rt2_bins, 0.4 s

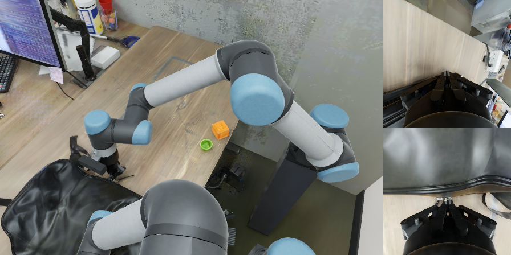R 626 190 21, -1 11 -99, 100 0 -1, 1. L 616 574 49, 49 8 -87, 86 14 50, 1. Camera 162 474 923, 27 -54 -80, -89 -45 1

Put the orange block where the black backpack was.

0 119 116 185 128 128 123 132 126 118 189 128 128 128 255
